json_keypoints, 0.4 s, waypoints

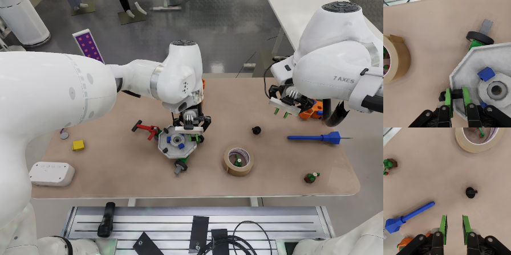R 420 -297 174, -1 0 -100, 53 85 0, 28. L 381 5 79, -26 -7 -96, -4 100 -6, 20. Camera -10 -1 721, 56 2 -83, 0 -100 -2
{"right": {"points": [420.6, -297.5, 294.3, 407.0, -317.7, 174.4, 432.8, -276.9, 174.3]}, "left": {"points": [412.1, 13.2, 194.6, 380.0, 24.8, 77.9, 381.4, -14.6, 80.3]}}

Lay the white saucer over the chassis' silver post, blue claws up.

{"right": {"points": [420.6, -297.7, 294.1, 407.0, -317.6, 174.1, 432.8, -276.7, 174.1]}, "left": {"points": [412.1, 13.3, 191.1, 380.3, 15.4, 75.0, 381.0, -4.8, 76.2]}}
